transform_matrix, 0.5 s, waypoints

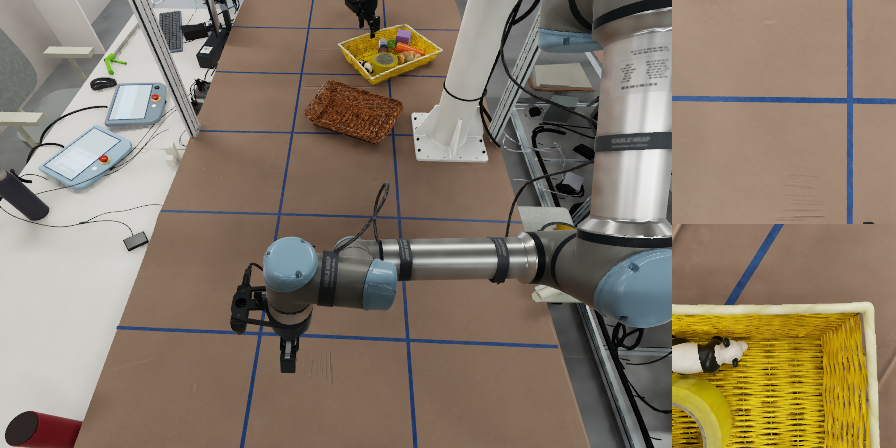R 304 -526 126, -1 -8 -100, 53 -85 7, 88. L 490 881 230, 9 7 -99, 2 -100 -7, 88. Camera 384 1102 988, 2 -57 -82, -100 -3 -1
right matrix: 0.851 0.526 -0.006 0.304 0.524 -0.848 -0.083 -0.526 -0.049 0.068 -0.996 0.126; gripper: 0.088
left matrix: 0.996 0.018 0.090 0.490 0.012 -0.997 0.070 0.881 0.091 -0.069 -0.994 0.230; gripper: 0.088

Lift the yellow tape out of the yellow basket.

right matrix: 0.776 0.631 0.006 0.240 0.631 -0.776 -0.002 -0.465 0.003 0.005 -1.000 0.149
